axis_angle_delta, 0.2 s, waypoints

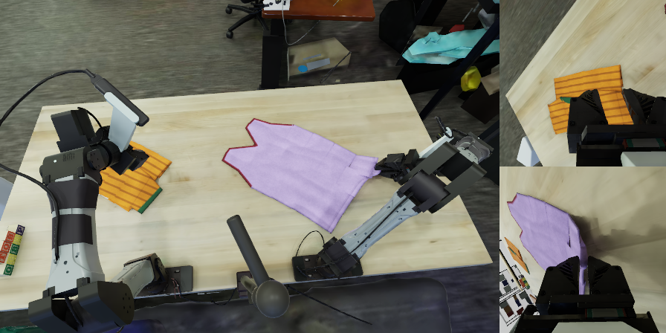R 282 -478 44, 41 59 -70, -42 -56 -71, 11. L 327 269 238, 68 -12 -72, -59 -68 -44, 39. Camera -112 -20 851, 48 -3 -87, -8 -100 -1

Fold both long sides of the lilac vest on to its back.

right position: 0.0 0.0 0.0; rotation: 0.29 -0.90 -0.33 0.1; gripper: 2.8
left rotation: -0.69 0.13 0.71 0.1; gripper: 3.9
